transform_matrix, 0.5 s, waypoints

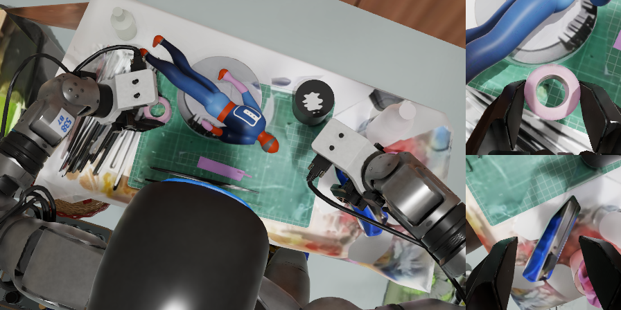R 222 -143 117, 9 24 -97, 94 -34 0, 49. L 243 163 50, 27 -60 -75, -91 -42 2, 42. Camera 66 -20 942, 16 5 -99, 31 -95 0
right matrix: 0.329 0.940 0.089 0.222 0.909 -0.341 0.241 -0.143 0.257 0.002 -0.966 0.117; gripper: 0.049
left matrix: 0.327 -0.907 0.266 0.243 -0.676 -0.422 -0.605 0.163 0.661 0.018 -0.751 0.050; gripper: 0.042

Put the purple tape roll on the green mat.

right matrix: 0.330 0.940 0.088 0.222 0.908 -0.342 0.241 -0.142 0.257 0.000 -0.966 0.117; gripper: 0.050
left matrix: 0.327 -0.905 0.272 0.197 -0.673 -0.425 -0.606 0.097 0.664 0.015 -0.748 0.073; gripper: 0.030
